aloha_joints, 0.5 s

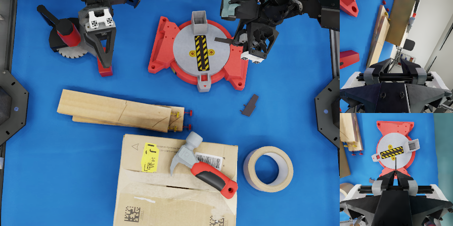R joints -33 -6 38 12 37 -23, 161 -158 111, 8 32 -94, 99 -17 2, 3. L joints 47 21 22 -57 96 39, 86 148 152, -90 -27 -33, -25 -31 92, 29. Camera -178 7 784, 23 0 -97, 2 -100 1
[0.821, 0.374, 0.385, -0.997, 1.677, 0.680, 0.42, -0.583, -0.108, 0.664, 0.206, 0.651, -0.409, 0.04]

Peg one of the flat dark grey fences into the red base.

[0.821, 0.374, 0.385, -0.997, 1.677, 0.679, 0.44, -0.618, -0.082, 0.714, 0.237, 0.612, -0.446, 0.00]
